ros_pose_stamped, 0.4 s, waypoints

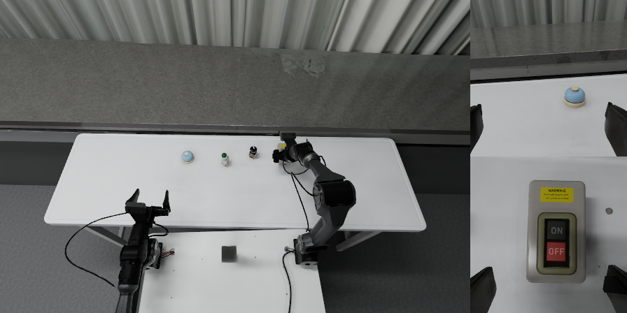R 382 -260 77, 46 1 -89, 0 -100 -1, 80. L 184 277 174, 99 -6 -14, -7 -99 -7, 100. Camera -170 -17 1029, 51 -2 -86, -3 -100 0
right_pose: {position: {x: 0.3820, y: -0.2605, z: 0.0775}, orientation: {x: -0.972, y: 0.000, z: -0.234, w: 0.005}}
right_gripper: {position: 0.0798}
left_pose: {position: {x: 0.1842, y: 0.2765, z: 0.1740}, orientation: {x: -0.754, y: 0.051, z: -0.654, w: 0.003}}
left_gripper: {position: 0.0998}

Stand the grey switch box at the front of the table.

right_pose: {position: {x: 0.3847, y: -0.2634, z: 0.0982}, orientation: {x: -0.970, y: 0.002, z: -0.244, w: 0.000}}
right_gripper: {position: 0.0801}
